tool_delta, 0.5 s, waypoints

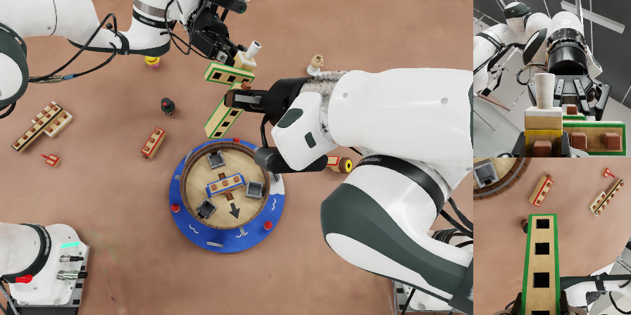R -1 439 259, -60 67 44, -79 -57 -20, 32. L -2 461 353, 43 -30 -85, -79 -58 -20, 31. Camera 849, 0 95 32, 100 0 0

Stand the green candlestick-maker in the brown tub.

R500500500500500500468 L500499509498501501469
